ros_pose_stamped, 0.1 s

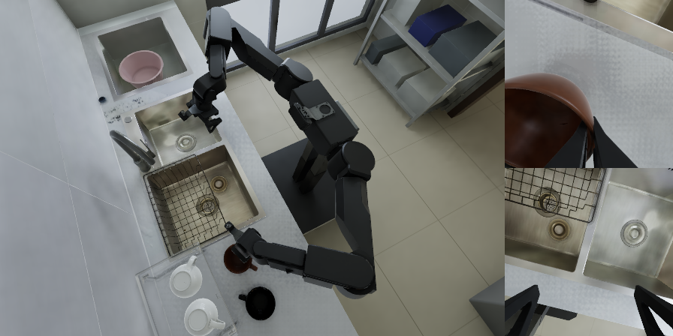R 497 -226 365, 25 7 -97, 26 -97 -1, 98. L 546 281 242, 7 3 -100, -93 -35 -8, 5. Base. Camera 563 361 1221, -17 -35 -92, -90 44 0
right_pose: {position: {x: 0.4970, y: -0.2264, z: 0.3647}, orientation: {x: -0.983, y: -0.130, z: -0.127, w: 0.021}}
right_gripper: {position: 0.0984}
left_pose: {position: {x: 0.5465, y: 0.2805, z: 0.2420}, orientation: {x: -0.821, y: 0.570, z: -0.022, w: 0.034}}
left_gripper: {position: 0.0046}
base: {forward: 0.0000, left: 0.0000, turn_left: 0.000}

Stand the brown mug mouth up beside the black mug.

right_pose: {position: {x: 0.4970, y: -0.2265, z: 0.3646}, orientation: {x: -0.983, y: -0.130, z: -0.128, w: 0.021}}
right_gripper: {position: 0.0997}
left_pose: {position: {x: 0.5476, y: 0.2806, z: 0.2392}, orientation: {x: -0.821, y: 0.570, z: -0.024, w: 0.035}}
left_gripper: {position: 0.0000}
